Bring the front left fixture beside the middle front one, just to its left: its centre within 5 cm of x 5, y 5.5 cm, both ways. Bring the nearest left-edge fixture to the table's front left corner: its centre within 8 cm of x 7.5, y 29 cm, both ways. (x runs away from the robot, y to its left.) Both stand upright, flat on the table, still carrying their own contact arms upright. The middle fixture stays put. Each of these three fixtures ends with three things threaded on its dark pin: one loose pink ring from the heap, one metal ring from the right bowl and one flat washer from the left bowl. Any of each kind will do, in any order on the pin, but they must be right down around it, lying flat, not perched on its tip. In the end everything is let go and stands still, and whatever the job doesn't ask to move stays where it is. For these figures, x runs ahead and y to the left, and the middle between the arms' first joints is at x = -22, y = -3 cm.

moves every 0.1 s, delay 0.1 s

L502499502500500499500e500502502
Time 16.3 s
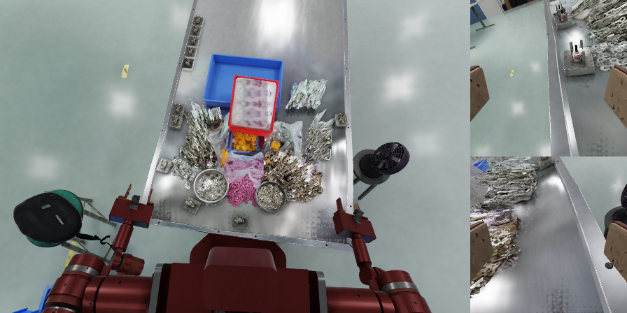C568 R609776309506541591592532480074e602746170 L402769321506534594595527484074e388747182

R501497501 L509499507500500495500e499506508
R501497501 L519496515500501490500e497512517
L529493522499502485500e495517527
L539490526498503481500e494520536
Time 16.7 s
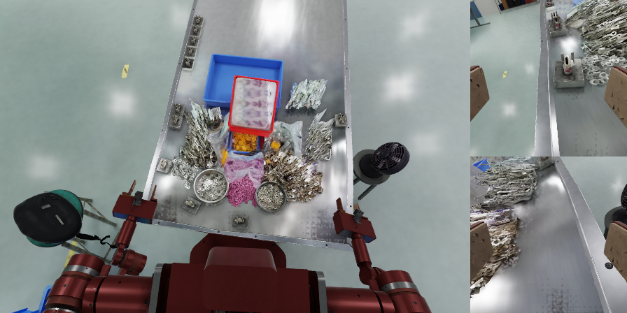C568 R609776309506541591592532480074e602746170 L408767326511533594597517482074e387750187

L550487528497505479500e493521545
L560485528495508479500e492521553
L569483524493511479500e491519561
L576483517490513480500e491515566
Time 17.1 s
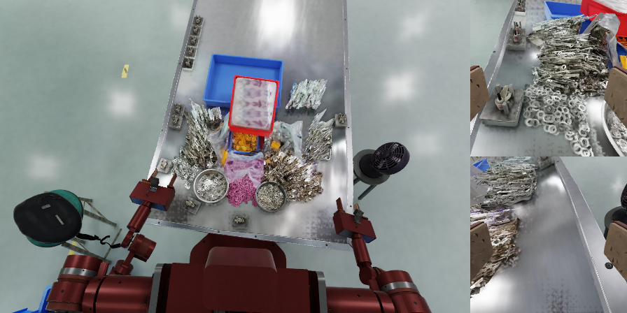C568 R609776309506541591592532480074e602746170 L432761336531534589595485473074e385759208

L579485508488516484500e491509571
L578488497486518489500e490502575
L572493486484519495500e490495577
L562501476482519501500e491487577
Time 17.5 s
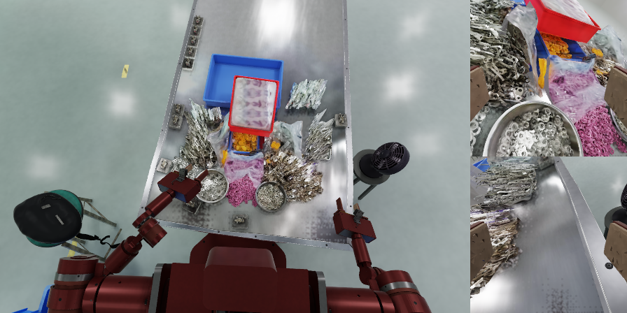C568 R609776309506541591592532480074e602746170 L465756336558541570580458457074e382761237

L548509469482518507500e491480575
L529517466482516513500e491473570
L510523467483513518500e492468565
L493526470485510521500e492463559
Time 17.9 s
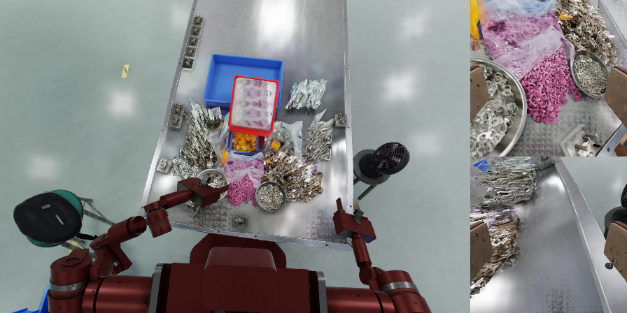C568 R609775309506541591592532480074e602746170 L483761321565565539574455450074e380752268

L477527475487507524500e492461552
L463524481489504526500e493460545
L456518487492501525500e494461538
L453513492494500523500e494463531
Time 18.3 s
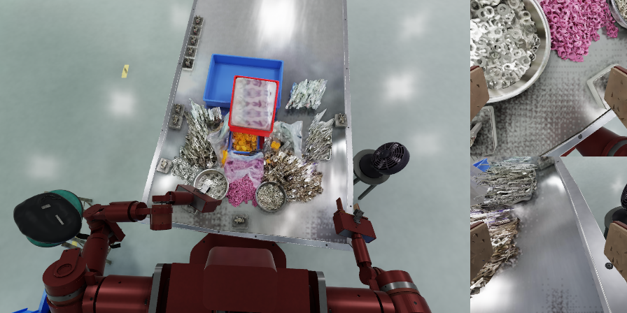C568 R609775309506541591592532480074e602746170 L472771311541589520582474449074e378736289

L455509496496499521500e495467524
L460504499497498518500e497473518
L470501500498498513500e498481512
L482500501499498507500e499489506
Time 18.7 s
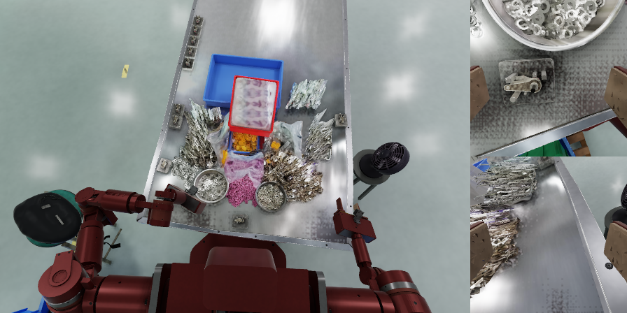C568 R609775309506541591592532480074e602746170 L455775309514598515587495451074e376724299

L493501501500499503500e499496502
L498501500
hold
hold
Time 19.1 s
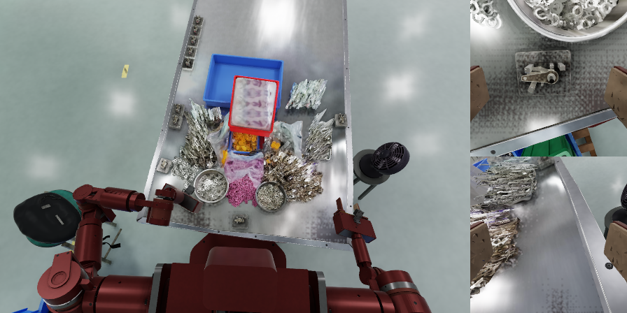C568 R609775309506541591592532480074e602746170 L452775309510598515588499452074e376722300

hold
L498515501500498500500e498507494
L496541499500496500500e493520483
L494547495500496501500e493522481
L496525495e497512490
L499506499
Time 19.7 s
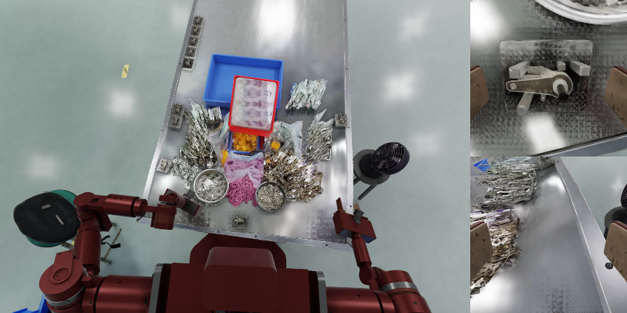C568 R609775309506541591592532480074e602746170 L450788308508599515589500455074e374727295

hold
hold
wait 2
L501504501e500502499
L501512502e500504497
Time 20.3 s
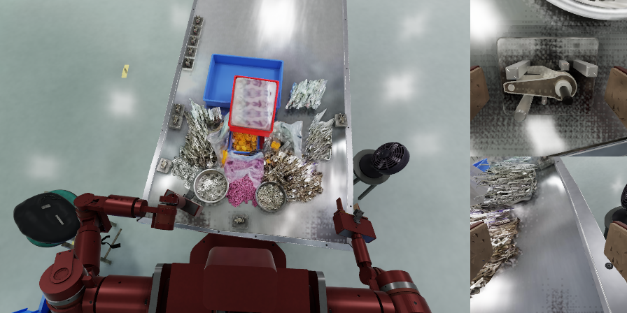C568 R609775309506541591592532480074e602746170 L450789309508598516590500455074e374728295

L501514502e499504496
L500507500e500503498
hold
hold
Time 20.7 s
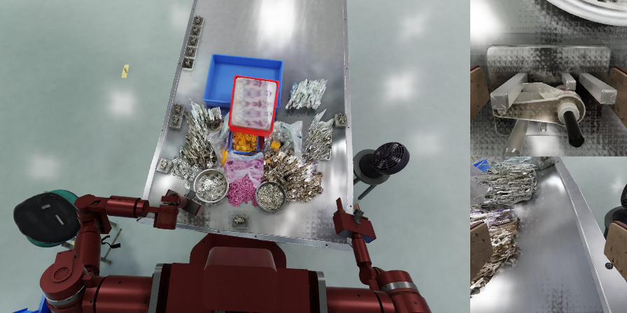C568 R609775309506541591592532480074e602746170 L450793309508598516590500456074e374729294

hold
hold
L500500500500500500460
L500500500500500500460
L500500500500500500460
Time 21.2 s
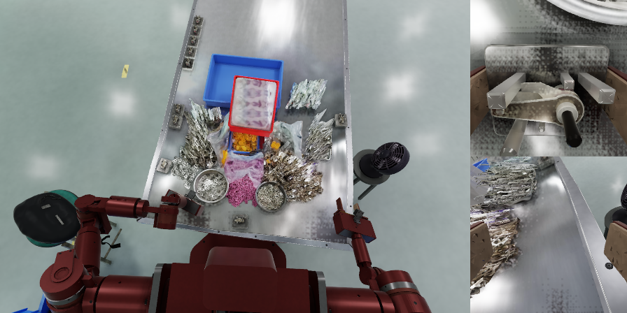C568 R609775309506541591592532480074e602746170 L450793309508598516590500456064e374729294

L500500500500500500460
L500500500500500500460
L500494500
L500488500
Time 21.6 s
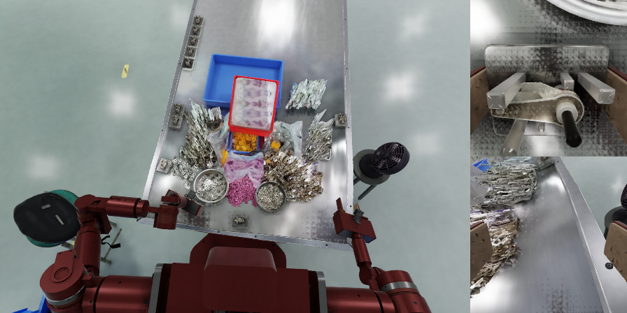C568 R609775309506541591592532480074e602746170 L450792309508598516590500456064e374729294

L500486501
L500486501e503503499
L501490500e503506497
L501489500
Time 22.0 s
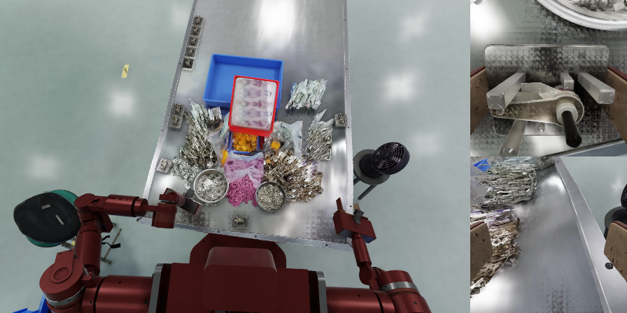C568 R609775309506541591592532480074e602746170 L450787309507599515590500456064e374728295

L500487500
L500485501
L501485501e504503500
L501489501e505507497
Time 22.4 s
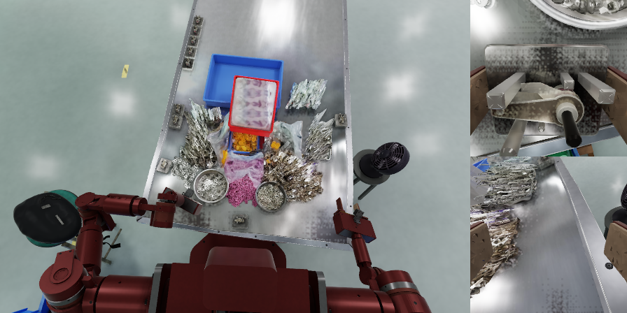C568 R609775309506541591592532480074e602746170 L450782309507599515590500456064e375728295

L501496500
hold
hold
hold
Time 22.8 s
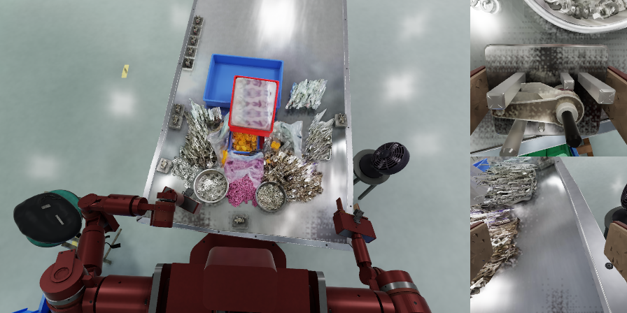C568 R609775309506541591592532480074e602746170 L450780309508599515590500456064e378730295

L509502497500502500490e507502502
L531506490499507499490e526505507
L555509482499512499490e547507511
L567509476500515500490e560506511
L562506475501515500490e557504507
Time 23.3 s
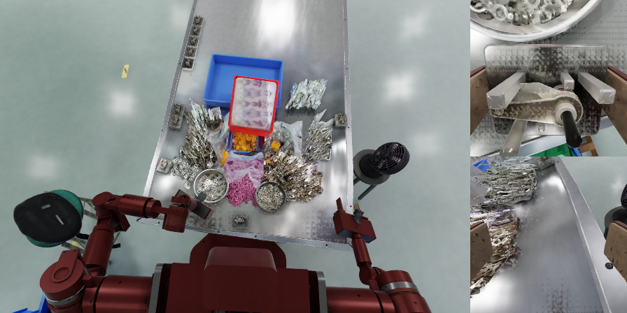C568 R609775309506541591592532480074e602746170 L461783305509599513585499448064e387732297

L541502482501510500490e538501503
L517500492500504500490e515500501
L504500498
hold
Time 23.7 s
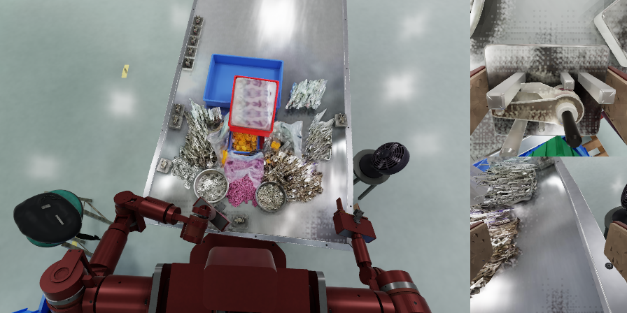C568 R609775309506541591592532480074e602746170 L479784296511599512576500435064e404732298

hold
hold
L500507500e497503498
L500520500e495508493
L500523500e494509492
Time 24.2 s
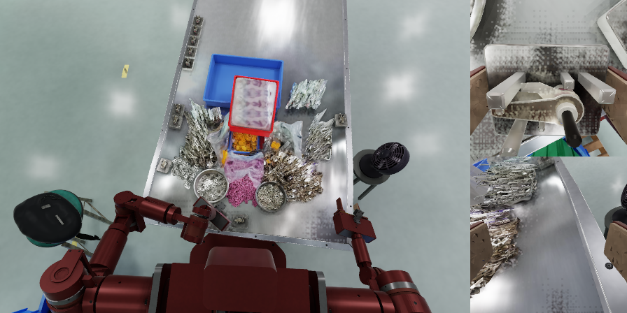C568 R609775309506541591592532480074e602746170 L479786297511599513576500435064e403733298

L500513499e496505496
L500503499
hold
hold
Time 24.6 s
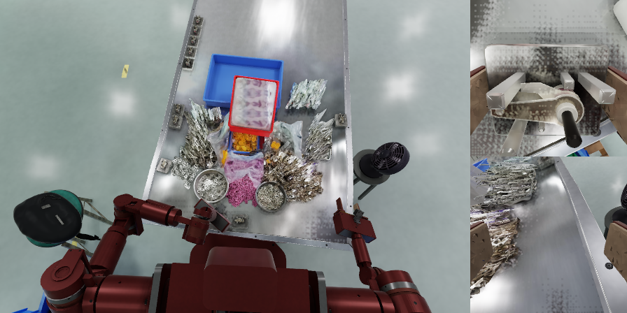C568 R609775309506541591592532480074e602746170 L479791296511599513576500435064e402735296

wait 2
L500502500
L500503500
L500503500
L500503500
L500504500
L500503500e499507494
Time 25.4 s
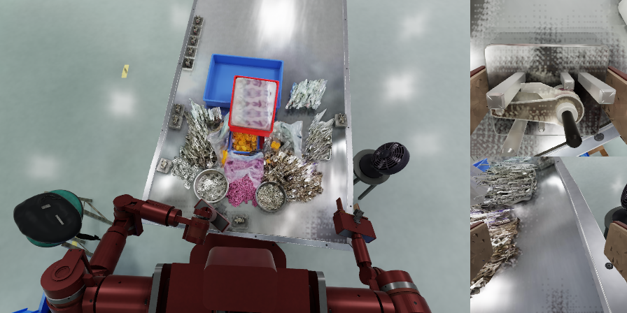C568 R609775309506541591592532480074e602746170 L479792296511599513576500435064e402736295

Le500506494
hold
hold
hold
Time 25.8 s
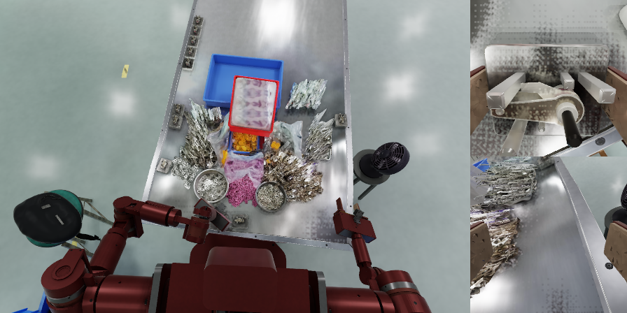C568 R609775309506541591592532480074e602746170 L479792297512598513577499436064e402737294

L500500500500500500514
L500500500500500500511
L500499500500500500507
L500498500
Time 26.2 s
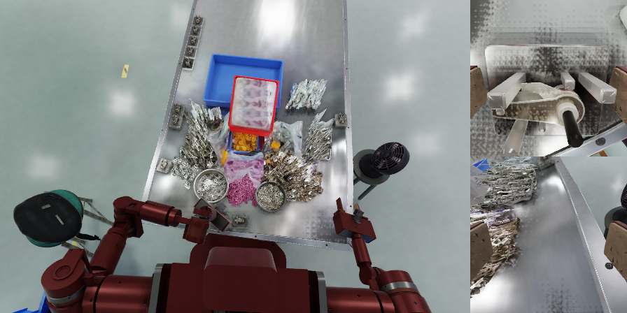C568 R609775309506541591592532480074e602746170 L479793297512598513577500436076e402737294

L500493500
L500487500e503501499
L500485500e503502499
L500486500
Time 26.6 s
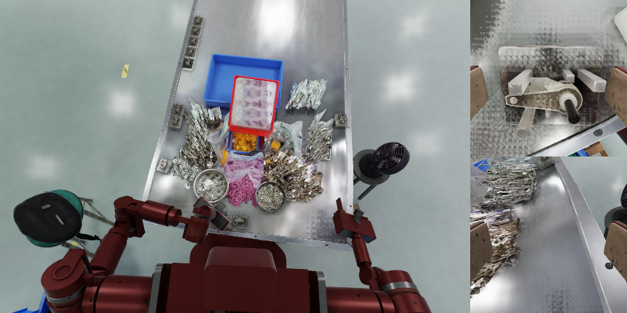C568 R609775309506541591592532480074e602746170 L479789298511598514577500436075e403736295

L500486500
L501485500
L501485500
L501486500
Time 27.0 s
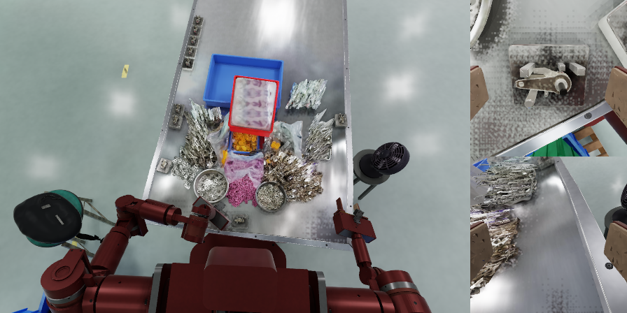C568 R609775309506541591592532480074e602746170 L479784297511599513576500435075e404736295

L500486500e505501499
L500485500e506502498
L501485499
L501486500
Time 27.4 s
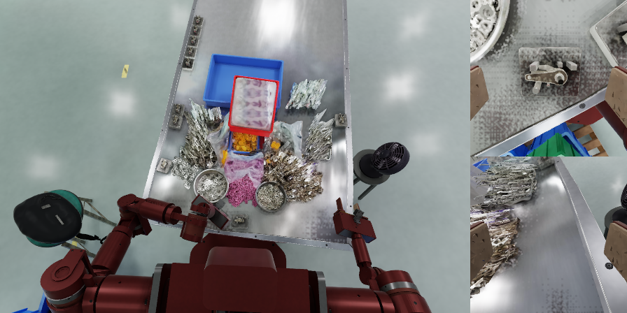C568 R609775309506541591592532480074e602746170 L479778297511598514577500436075e406735296

L500486500
L500485500
L501485500
L501486500e507500500
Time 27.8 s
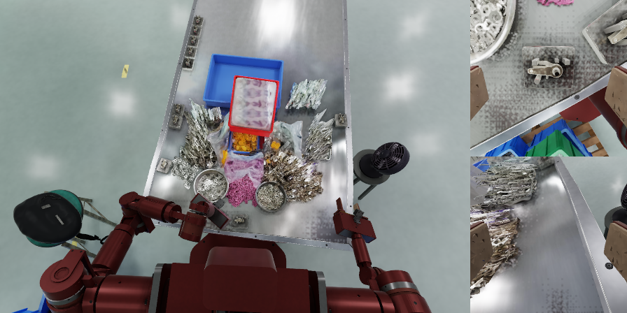C568 R609775309506541591592532480074e602746170 L479772297511599513576500436075e409733297

L500492500e505502498
L500497500
hold
hold
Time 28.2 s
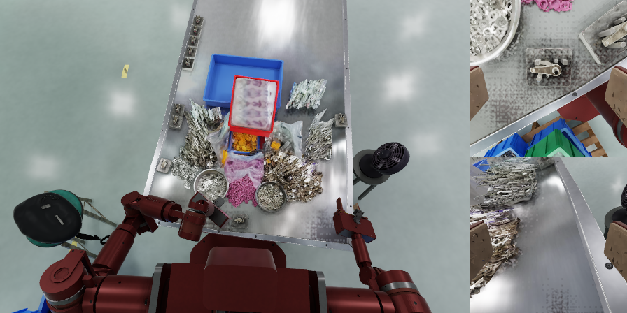C568 R609775309506541591592532480074e602746170 L479768297511598513577500436075e410733298

L500500501e499500500
L498501502500501500500e498500500
L496502505500503501500e496500501
L494504508499505502500e494499501
L492505510499506502500e492498502
L490506512499507503500e490498502
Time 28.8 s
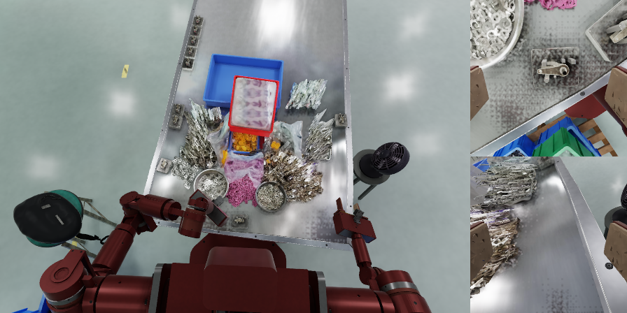C568 R609775309506541591592532480074e602746170 L477770299510599512572501431075e408733298

L488506515499508503500e489497502
L486507517498509503500e487497502
L484507518498510503500e486497502
L483507519497510503500e485496502
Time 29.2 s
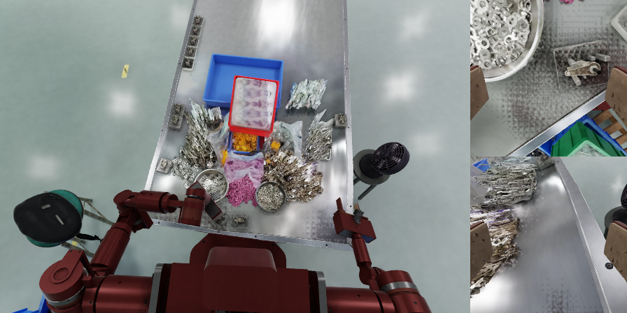C568 R609775309506541591592532480074e602746170 L472773306507599509562503421075e404732299

L481508521497511503500e484496502
L479508522497511502500e482496502
L477507522497512501500e481495501
L476506523497512501500e481495501
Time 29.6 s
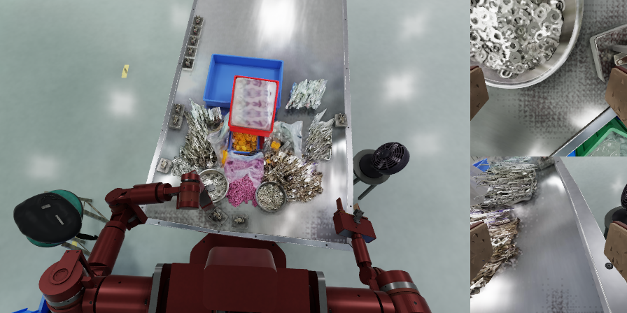C568 R609775309506541591592532480074e602746170 L465776315504600504546502411075e397730300

L475506524497512501500e481494501
L474505524498513500500e481494500
L473504523498512499500e480494499
L472504523498512498500e480494499
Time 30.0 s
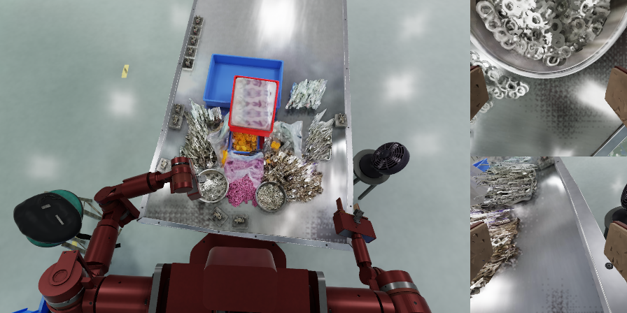C568 R609775309506541591592532480074e602746170 L454778325503600499528499404075e389727300

L472503523498512498500e481493499
L472502523498511497500e482493499
L472501522499511497500e482493498
L472500520500511497500e482493497
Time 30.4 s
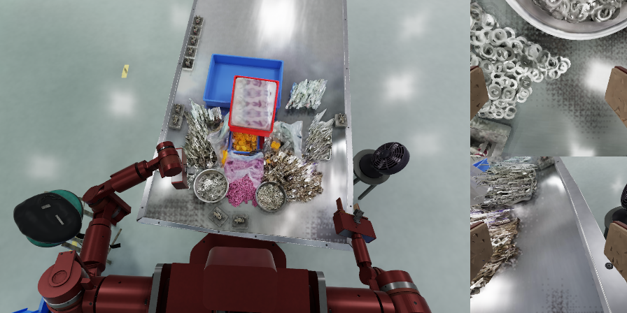C568 R609775309506541591592532480074e602746170 L443780335506600496508495400075e381725300

L472500519500510496500e483494497
L473499519501509496500e484494497
L474499518501509497500e485494497
L475498516501509497500e487494497
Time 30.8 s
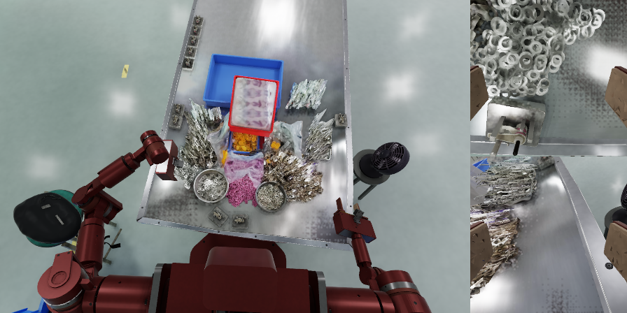C568 R609775309506541591592532480074e602746170 L432780344511599495492495400075e374722299

L477498514502507497500e487495497
L480498512502506497500e488495497
L482498511501506497500e490496497
L484498509501505498500e492497498
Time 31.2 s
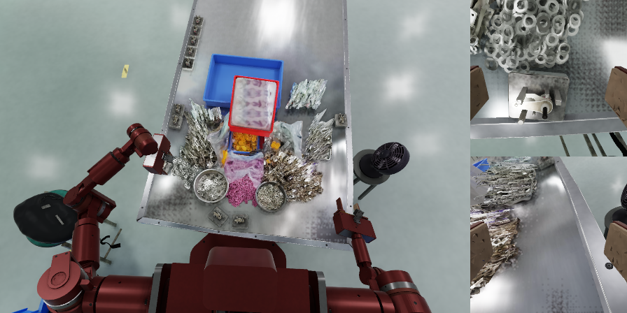C568 R609775309506541591592532480074e602746170 L423779350514599495480498402075e369720298

L488498507502503498500e493498498
L491498505501502498500e495498498
L495499503e498499499
L498500501e499499500
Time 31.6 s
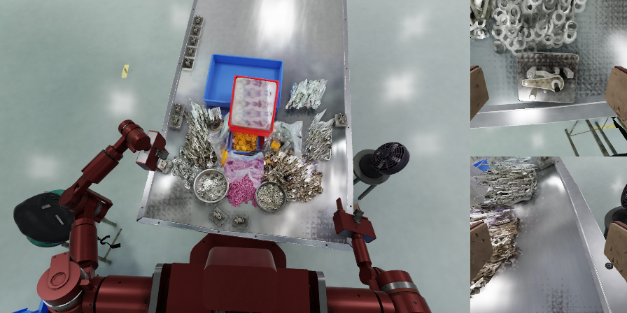C568 R609775309506541591592532480074e602746170 L419778352517598496475500403075e367719298

hold
hold
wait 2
L499511501501502500500e501504498
L496531500500504500500e502511494
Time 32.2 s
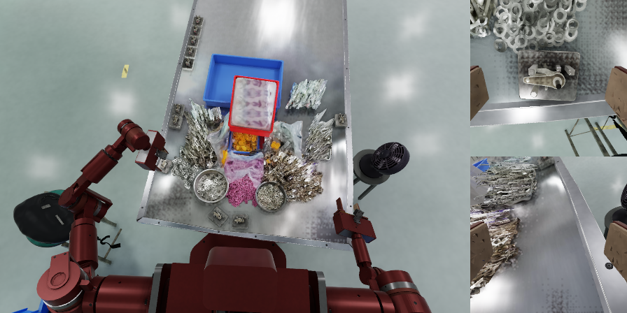C568 R609775309506541591592532480074e602746170 L419779353518598496475501403075e367719297

L495536498500503500500e503512494
L498519498e501506496
L499504500
L500500501
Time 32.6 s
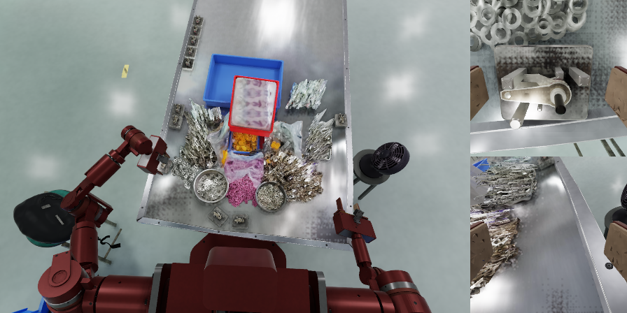C568 R609775309506541591592532480074e602746170 L417789352517598495471500404075e367723295

hold
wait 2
L500504500e502501501
L500513501e504504500
L500514501e505504500
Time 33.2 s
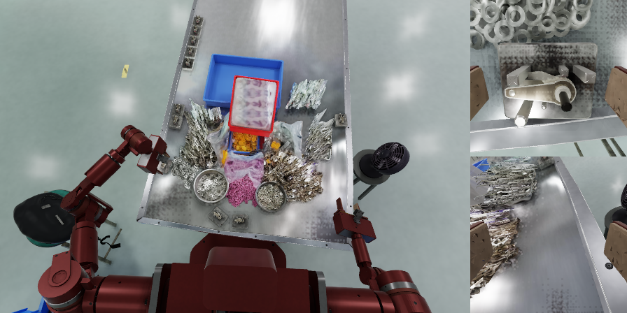C568 R609775309506541591592532480074e602746170 L417790353518598496472501404075e367723295

L500507500e503502500
hold
hold
hold
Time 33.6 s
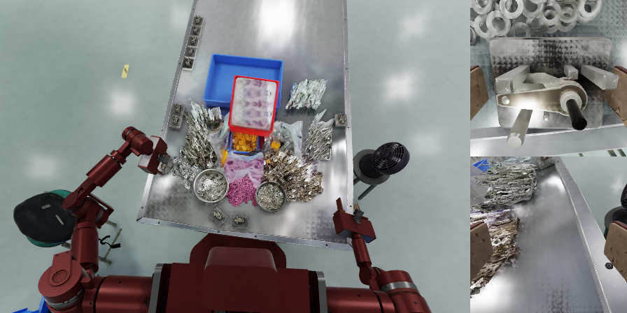C568 R609775309506541591592532480074e602746170 L417792353518598496472501404075e368724295

hold
L500501500500500500460
L501500500500500500460
L501500500500501500460
L500500500500500500460
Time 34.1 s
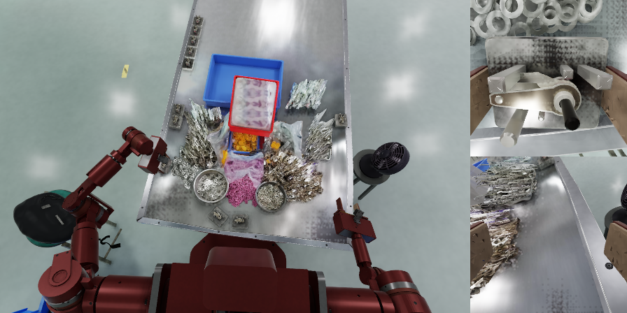C568 R609775309506541591592532480074e602746170 L417792353518598496472501404064e368724295

L500500500500500500460
L500494500
L500488500
L500486500
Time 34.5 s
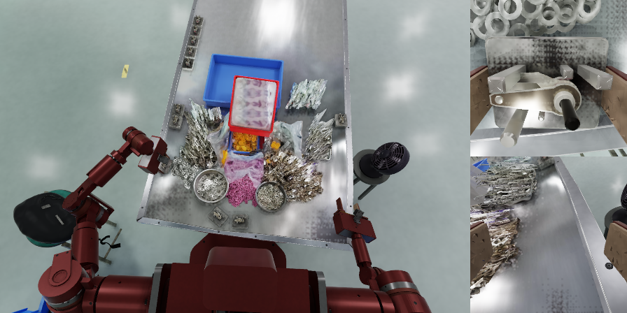C568 R609775309506541591592532480074e602746170 L417792353517598496471501404064e368723295

L500485500
L500486500
L500486501
L500485501
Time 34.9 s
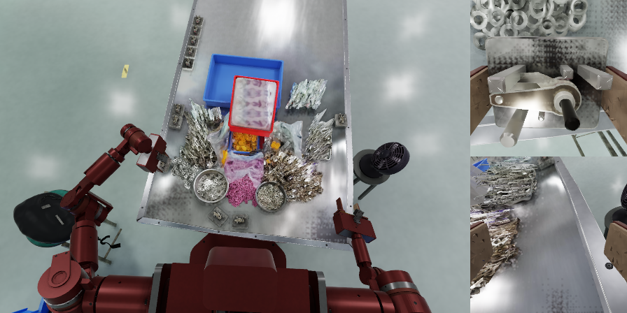C568 R609775309506541591592532480074e602746170 L417786353517598496471501404064e367721296

L500491500
L500497500
hold
hold
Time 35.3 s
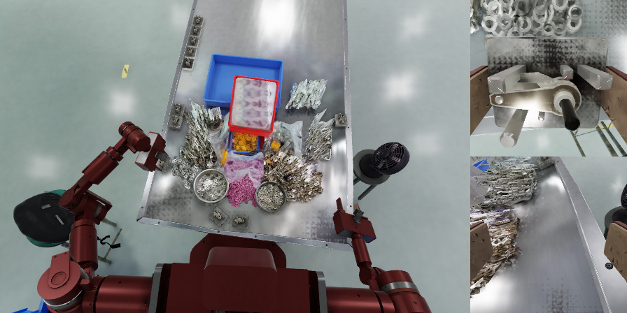C568 R609775309506541591592532480074e602746170 L417783353517598496471501404064e366720297

hold
L501501497e500501499
L503504489499498501490e497505495
L505508478499496502490e494510489
L507510468500495502490e489514483
L509510460500494501490e487516478
